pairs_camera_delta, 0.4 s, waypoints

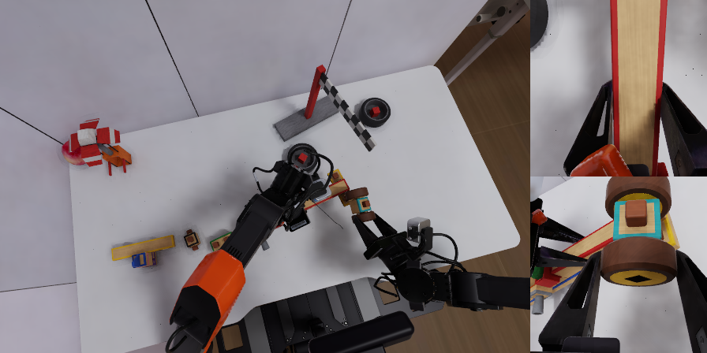R 228 95 666, -44 -70 56, 84 -10 54, 51. L 92 74 744, 43 6 90, 41 88 -25, 31. Camera 823, 0 -28 -96

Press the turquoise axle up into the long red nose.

R: position x=-36 y=+35 z=+19 rotation rx=+0.1 ry=+5.8 rz=-10.9 grip=-17 | L: position x=+0 y=+0 z=+0 grip=-31
